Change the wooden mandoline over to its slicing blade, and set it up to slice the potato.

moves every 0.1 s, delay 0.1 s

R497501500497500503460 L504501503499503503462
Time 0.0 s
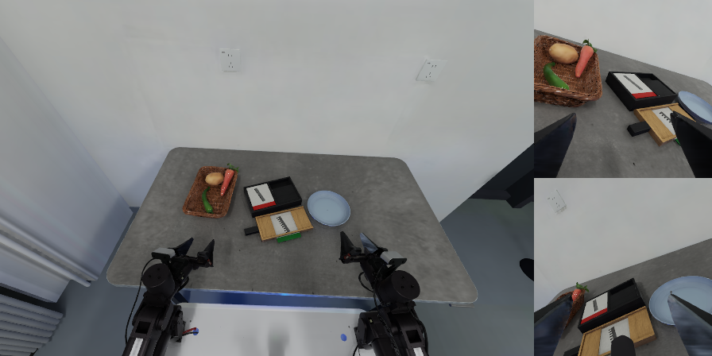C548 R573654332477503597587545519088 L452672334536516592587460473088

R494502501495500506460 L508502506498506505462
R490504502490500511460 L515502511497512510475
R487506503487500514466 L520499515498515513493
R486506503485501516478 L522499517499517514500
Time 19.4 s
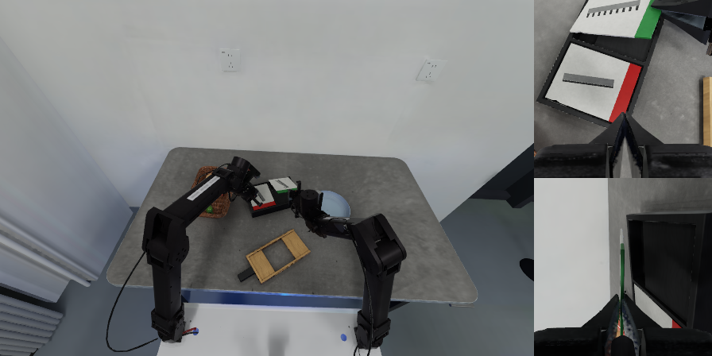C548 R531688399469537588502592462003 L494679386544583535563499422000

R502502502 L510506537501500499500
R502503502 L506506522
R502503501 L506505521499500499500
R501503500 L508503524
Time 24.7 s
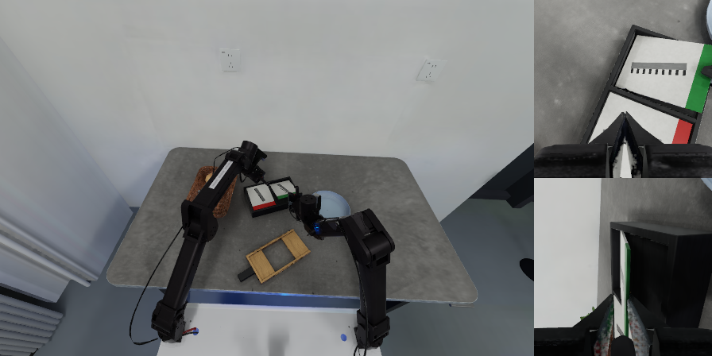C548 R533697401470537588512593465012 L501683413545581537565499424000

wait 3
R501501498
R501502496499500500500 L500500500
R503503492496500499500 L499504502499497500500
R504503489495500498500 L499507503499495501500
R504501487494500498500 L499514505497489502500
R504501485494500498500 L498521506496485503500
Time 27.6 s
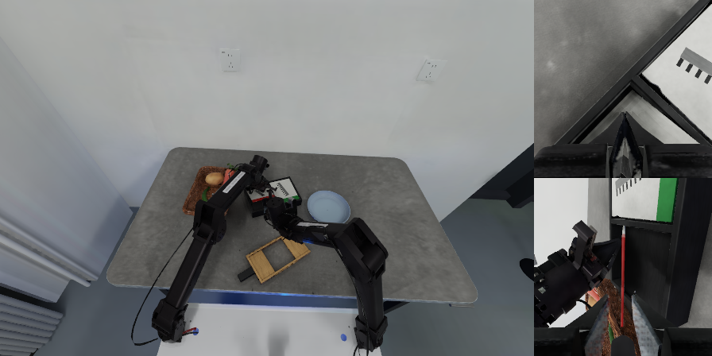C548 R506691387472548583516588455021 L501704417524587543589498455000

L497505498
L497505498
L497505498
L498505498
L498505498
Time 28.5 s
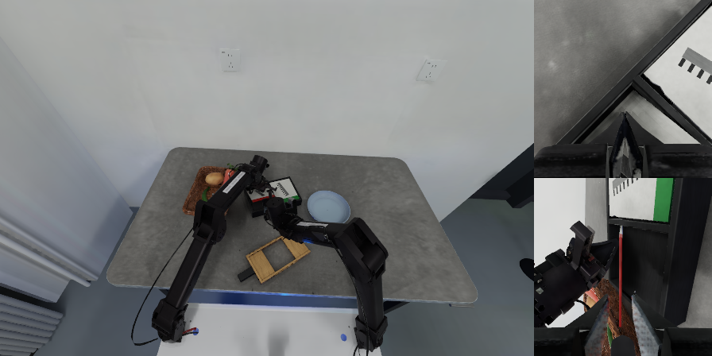C548 R506692387472549583516587454021 L501705417523587544590498456000

L499503498
L500503498
L500502498
L499502498
L499502499
L500502499
L500502498
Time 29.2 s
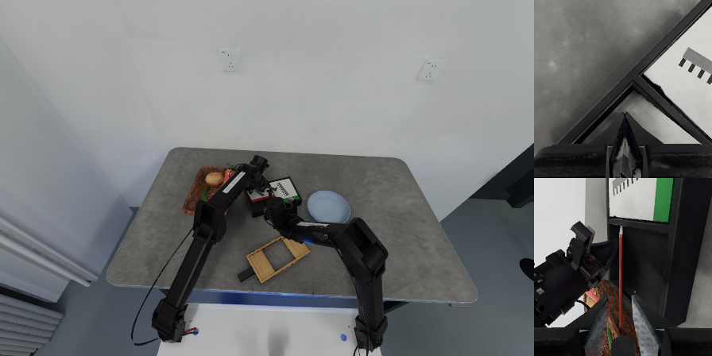C548 R506692387472549583516587454021 L501705417523587544590498456000

L499502499
L499502499
R499502505
R498504510
R497507513499501500500
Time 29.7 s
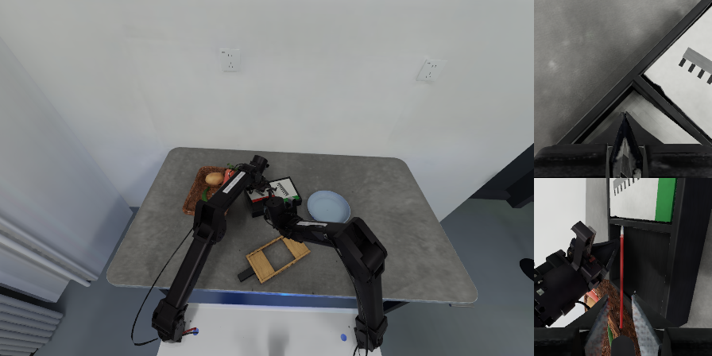C548 R505692388472549583515587454021 L501705417523587544590498456000

R497508514
R497507511
R498506507
R499503503
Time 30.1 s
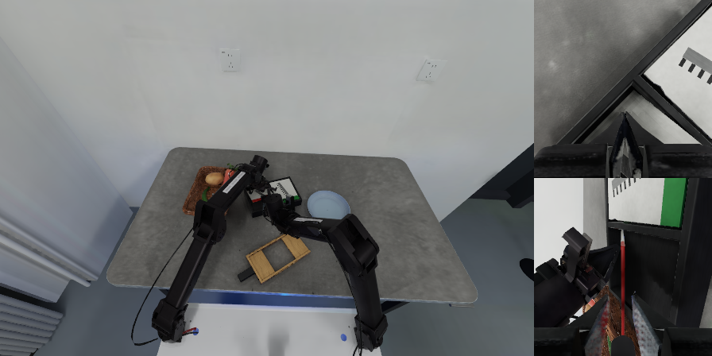C548 R504695393473550582515587453021 L501705417523587544590498456000

hold
R500500500500499500479
R499500500500499500479
R500500500500500499490
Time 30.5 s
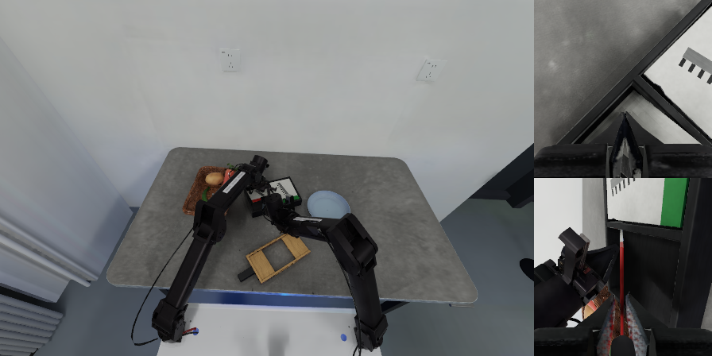C548 R504695393472550582515587453003 L501705417523587544590498456000

hold
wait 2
L499491500501500500500
L498480501503500499500
R501495498 L496467502505500498500
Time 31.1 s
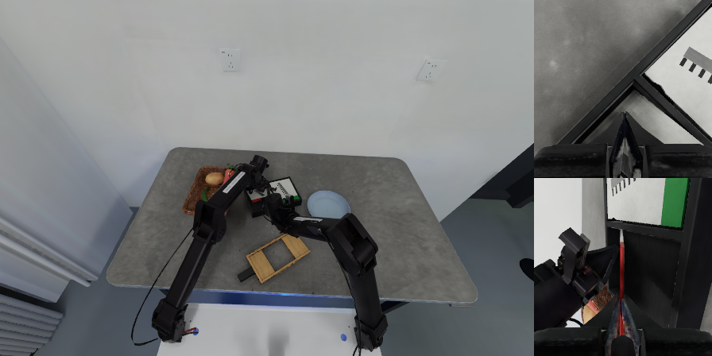C548 R504695393472550582516587453003 L500704417522587543590499456000

R501489497 L498455506508501496500
R501486496 L500447511512501494500
R508479493 L497444504512502494540
R514473489 L495445495512503495540
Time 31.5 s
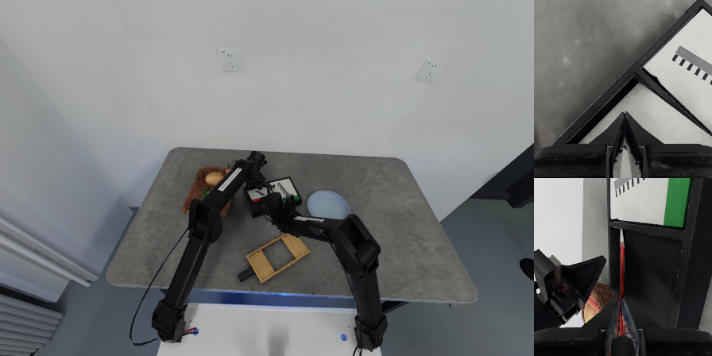C548 R505691391473551582517586452003 L497694413524587544590498455010

R520472485501499501498 L494454485510505496540
R525476484501498501498 L495463480508506497520
R523482483501497501498 L495471481507506497507
R519483478501495501498 L495474480507506497500
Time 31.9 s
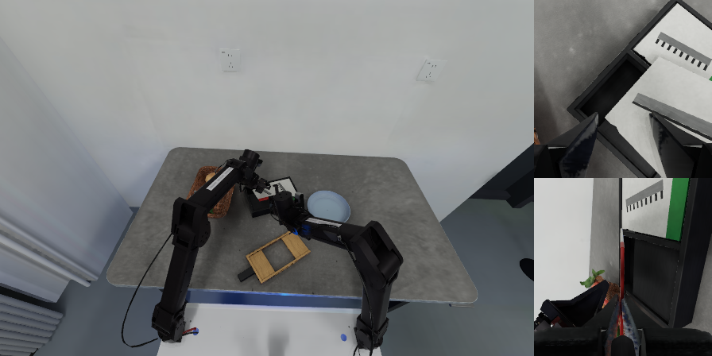C548 R514683385472550582516587452003 L493686402526587543587498450049

R517481475502494502498 L495474478507507497500
R517480473502493502498 L495473476507507497500
R510486484502495502498 L499476490507505497500
R510487482501495502498 L499477490507504497500
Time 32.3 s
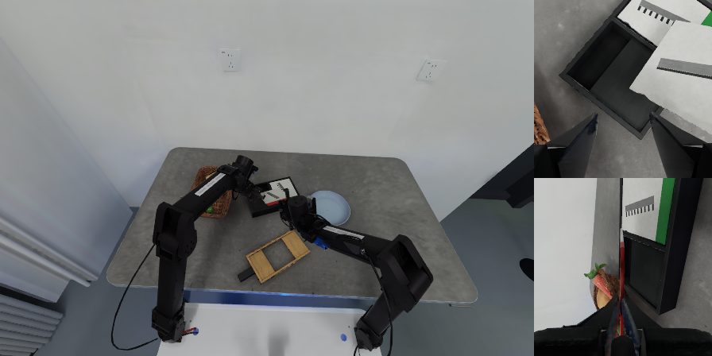C548 R520678377467549581517587454003 L489684391529587539583497445049

R513485476501494502498 L497479482506505498500
R517480471502493502498 L496477475506507498500
R517479471503493502498 L498477474507507497500
R517482470502493501498 L500481473506507497500
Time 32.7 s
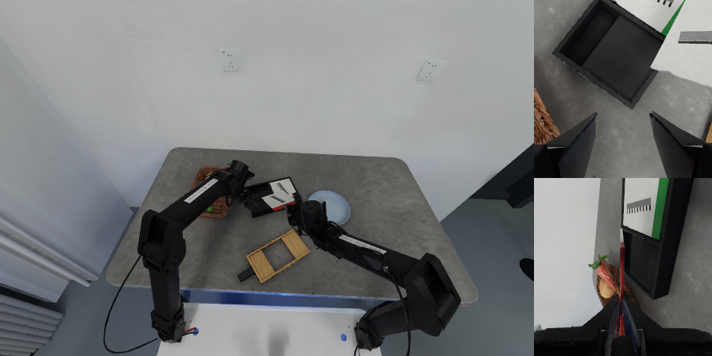C548 R527672366460547579518588457003 L485682378530588536580497440049

R517483470501492501498 L501482474506507497500
R518483470501492502498 L502483474507507497500
R518483469501493502498 L503484473507507497500
R518483469502493501498 L505485474507507497500
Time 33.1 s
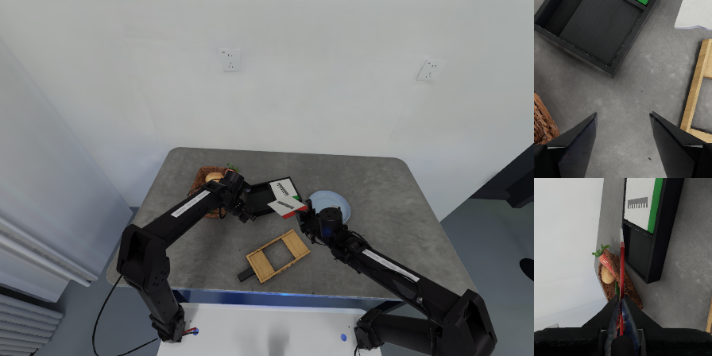C548 R533666357455546576520589459003 L483682365532589532575497434049

R518483470502493501498 L506487475507507496500
R519483470501493501498 L507489474507507496500
R519484469501493501498 L508489474507507495500
R519484469501493501498 L510490474508507495500
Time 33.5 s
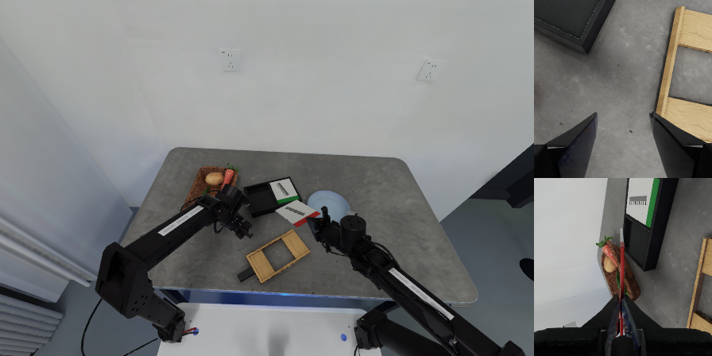C548 R541660346450544574521590461003 L482683351534590528570496428049

R519485469501493501498 L511491474508507495500
R519483469502493501498 L511492474508507495500
R510487479502494501498 L509489490508503495500
R505490485502495501498 L509490489508503495500
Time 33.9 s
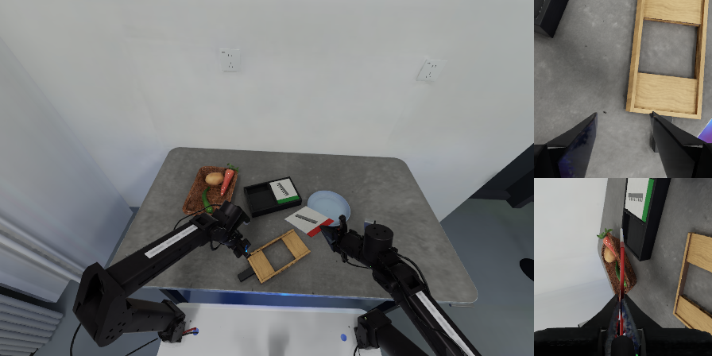C548 R550655335445543571522590463003 L483685336537590525562497421049

R505491486502496501498 L511492482508504495500
R507487485503496501498 L512493475507505495500
R504489489502496501498 L510490489507503494500
R500493494502497501498 L509494495507501494500
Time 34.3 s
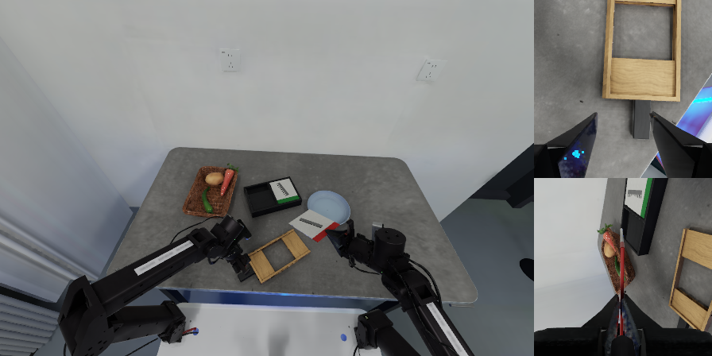C548 R552653332443543570523590463003 L484688326538589523557497418049

R498495497502497501498 L510498495507501494500
R498494498503498501498 L511499494506502494500
R498494498503498501498 L511495498507502493500
R498494498503498501498 L512492502507501493500
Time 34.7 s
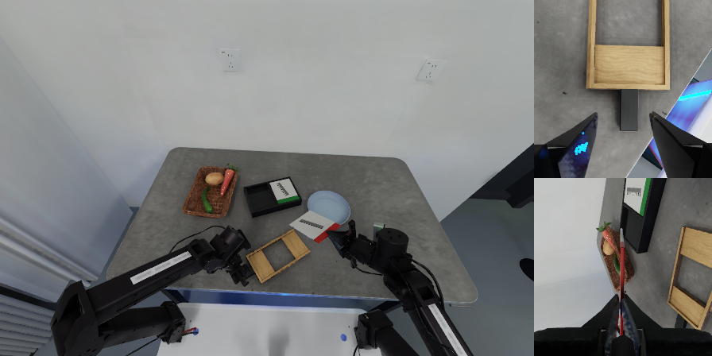C548 R553653331443544569523590463003 L484692320539589522555497417049

R498495499 L511493505506500494500
R499496500 L511493508506500494500
L510493509506500493500
L510493510507500493500
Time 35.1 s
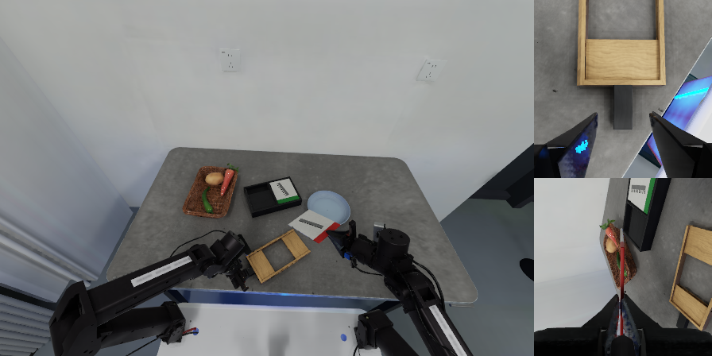C548 R552652331441542569523591465003 L484695318539589522554497416049

L511493510507499493500
L511492510507499493500
L511489510506500494500
L511487511506500494500
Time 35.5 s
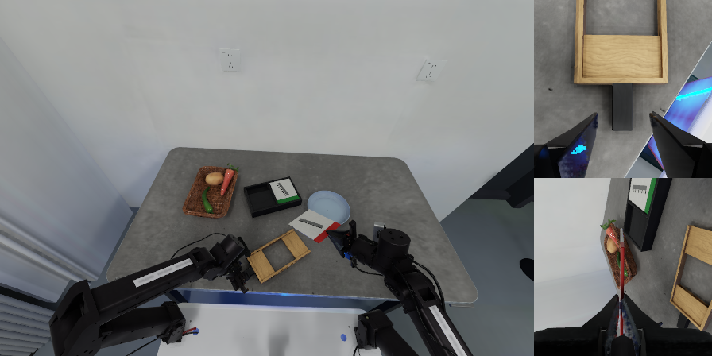C548 R552652331441541569523591465003 L484698318539589522554497416049

L511485511506500493500
L511484511507500493500
L511484511507500493500
L511485511507500494500
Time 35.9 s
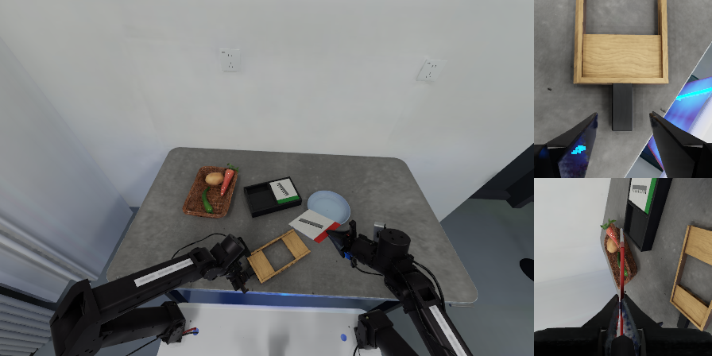C548 R552652331441541569523591465003 L485698318540589523554497416049

L508489508505500495500
L505493505503500497500
L503495503
L502497501
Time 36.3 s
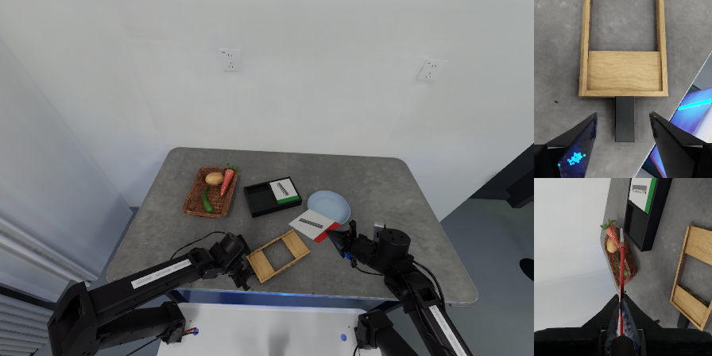C548 R552652331441541569523591465003 L487695320544586527554499416049

hold
hold
hold
L502508502
L505516503
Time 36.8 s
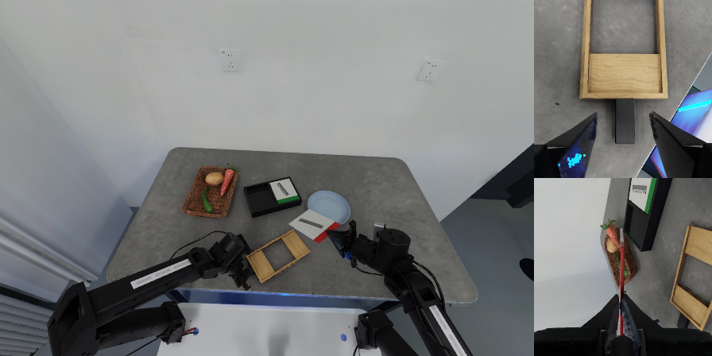C548 R552652331441541569523591465003 L487695321544585527554499416049

L507528503
L508535503500501501500
L506533503
L504527502
